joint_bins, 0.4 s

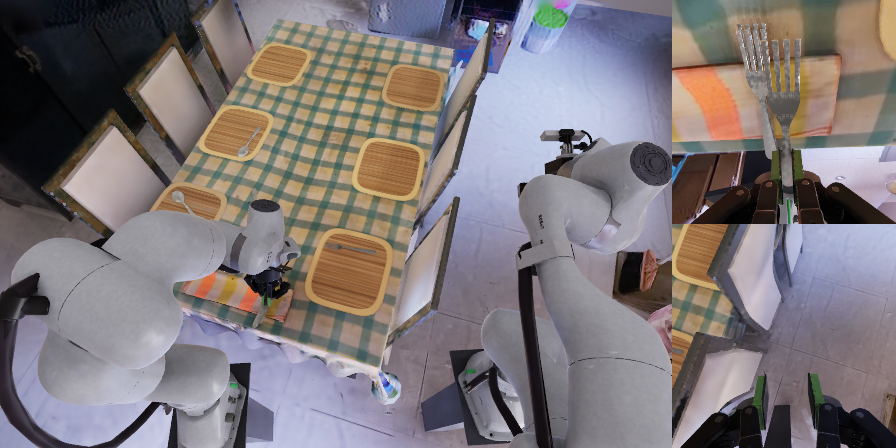R joints -23 -64 9 -160 19 123 -23, 347 -440 389, 48 0 -88, -1 -100 0, 39. L joints -7 -7 -24 -160 -9 132 -2, 235 232 69, -33 12 -94, -35 -94 0, 11. Camera -157 43 1134, 51 -2 -86, -5 -100 -1

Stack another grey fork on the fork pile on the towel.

128 128 128 128 128 128 128 115 134 142 130 125 137 144 126 0
